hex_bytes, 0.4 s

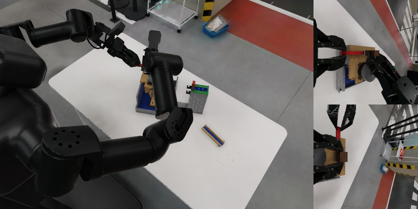R 1 792 790, 14 71 69, 98 0 -20, 30. L -102 821 814, 73 67 -15, -20 -1 -98, 14. Camera 976, -1 83 56, 100 1 0

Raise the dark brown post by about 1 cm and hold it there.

800800800800800800C0E81C81D7F8800800800FFF
